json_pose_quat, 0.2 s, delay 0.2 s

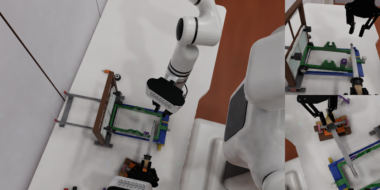R 249 -15 145, 9 26 -96, 94 -34 0, 21. L 249 153 120, 4 -75 -66, -100 -8 3, 13. Camera 227 260 949, 11 -36 -93, -96 -29 0
{"right": {"position": [0.249, -0.015, 0.145], "rotation": [0.080, -0.809, -0.571, -0.115], "gripper": 0.021}, "left": {"position": [0.249, 0.153, 0.120], "rotation": [0.291, 0.675, -0.612, 0.292], "gripper": 0.013}}

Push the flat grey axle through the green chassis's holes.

{"right": {"position": [0.230, -0.019, 0.127], "rotation": [0.044, -0.879, -0.465, -0.094], "gripper": 0.022}, "left": {"position": [0.237, 0.207, 0.110], "rotation": [0.301, 0.683, -0.606, 0.276], "gripper": 0.000}}
